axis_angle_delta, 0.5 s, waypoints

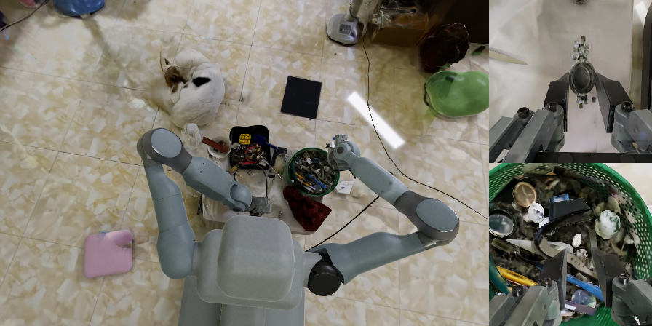R 467 -328 114, 17 -1 -98, -8 -100 0, 24. L 218 -45 73, 0 -35 -94, -100 2 -1, 23. Camera 35 29 1311, 32 2 -95, 9 -100 1

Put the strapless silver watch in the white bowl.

right position: 0.0 0.0 0.0; gripper: 2.5
left position: -0.3 0.1 0.1; rotation: 0.33 0.77 -0.54 0.3; gripper: 0.0
